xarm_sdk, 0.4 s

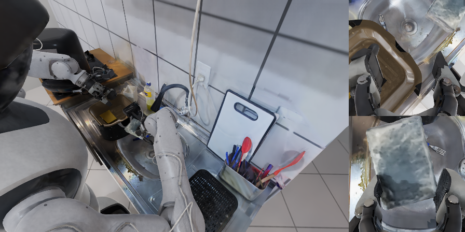R 376 65 182, 2 67 -74, 100 6 8, 76. L 349 277 238, 43 -59 -68, -64 -73 23, 69. Camera 127 -417 809, 48 50 -72, 73 -69 1
right.set_servo_cartesian([375.5, 64.9, 182.4, 173.9, -41.7, 97.5])
right.set_gripper_position(538)
left.set_servo_cartesian([348.6, 277.0, 237.6, 161.1, -43.9, -27.9])
left.set_gripper_position(483)

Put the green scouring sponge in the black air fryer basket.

right.set_servo_cartesian([375.7, 64.8, 182.5, 173.9, -41.7, 97.5])
right.set_gripper_position(494)
left.set_servo_cartesian([330.8, 190.5, 232.7, 176.1, -58.5, -60.8])
left.set_gripper_position(821)
